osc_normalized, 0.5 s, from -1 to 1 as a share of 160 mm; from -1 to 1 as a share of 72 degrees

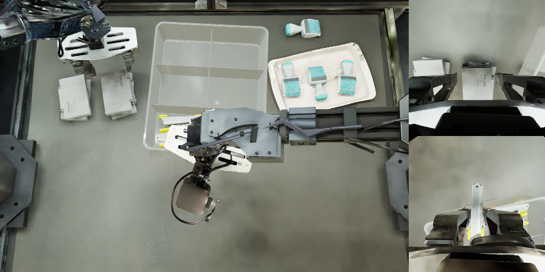R 42 1 97, 3 4 -100, 28 96 5, 18. L 238 216 66, 2 0 -100, 20 -98 1, 64. Camera -120 -1 850, 26 2 -97, 1 -100 -1

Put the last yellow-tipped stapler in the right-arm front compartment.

[0.275, -0.179, -0.004, 0.037, -0.034, -0.642, 1.00, 0.000, 0.000, 0.000, 0.000, 0.000, 0.000, -1.00]
